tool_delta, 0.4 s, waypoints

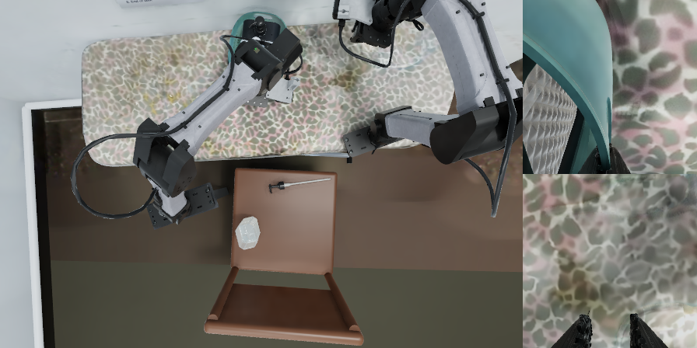R 182 662 322, -30 95 8, 16 -3 99, 20. L -69 749 227, -19 97 16, -14 13 -98, 3. Camera 849, -6 100 0, 100 6 0

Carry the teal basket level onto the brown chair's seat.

R522501506498504505499 L516573488495500498497
